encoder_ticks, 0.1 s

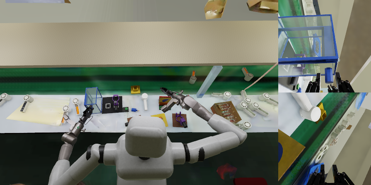R joints 61 72 -77 -113 -35 -3 21, 510 -162 205, 71 51 -49, 16 55 82, 18. L joints 51 47 -26 -103 -131 31 -26, 378 382 165, 90 -43 1, 0 2 100, 34. Camera -139 25 1234, 52 -1 -85, -1 -100 0
2746,2867,1172,761,1650,2010,2283,18,2626,2579,1747,874,559,2403,1749,34

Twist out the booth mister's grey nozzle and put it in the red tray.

2746,2867,1172,761,1650,2010,2283,18,2660,2563,1722,851,568,2411,1741,34
